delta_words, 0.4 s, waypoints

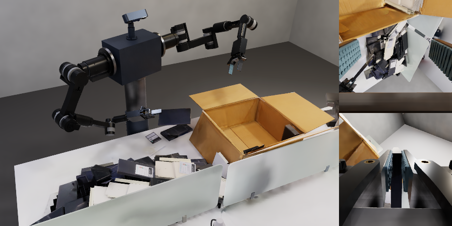R -60 1111 1637, 94 -30 -14, -33 -76 -56, 11. L 381 872 1695, -21 68 -70, 37 -61 -70, 84. Camera 1344, 0 56 83, 100 0 0

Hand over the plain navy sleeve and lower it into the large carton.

R right 137 up 47 away 16 tipaway 5 ccw 20 close 4
